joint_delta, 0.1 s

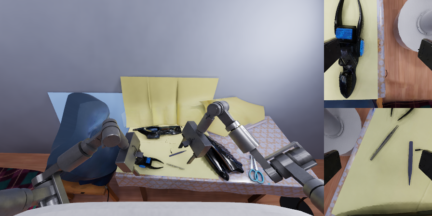R joints 151 -82 -129 -63 61 105 -72, 479 -120 138, -12 32 -94, 94 35 0, 94. L joints -116 -87 146 -104 -34 102 29, 424 127 123, -3 -27 -96, -99 10 0, 94. Torso joints 314. Base. Camera 57 0 841, 76 1 -65, 0 -100 -1

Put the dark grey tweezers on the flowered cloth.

B509504500
